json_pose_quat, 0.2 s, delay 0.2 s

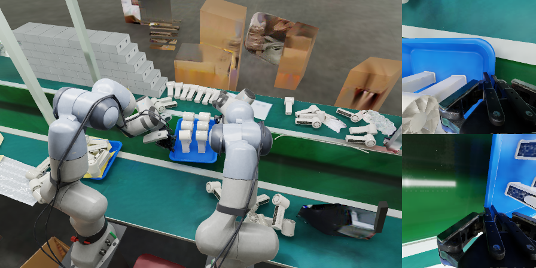R 753 -82 89, 12 45 -88, -18 89 43, 7. L 522 130 72, -5 -42 -91, -17 90 -40, 8. Camera -353 -268 1128, 69 18 -70, 26 -97 0
{"right": {"position": [0.753, -0.082, 0.089], "rotation": [0.082, -0.074, 0.968, 0.226], "gripper": 0.007}, "left": {"position": [0.522, 0.130, 0.072], "rotation": [0.040, 0.079, -0.974, 0.210], "gripper": 0.008}}

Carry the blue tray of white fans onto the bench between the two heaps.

{"right": {"position": [0.730, -0.038, 0.093], "rotation": [0.054, -0.170, 0.955, 0.235], "gripper": 0.000}, "left": {"position": [0.456, 0.112, 0.091], "rotation": [0.012, 0.180, -0.958, 0.223], "gripper": 0.000}}
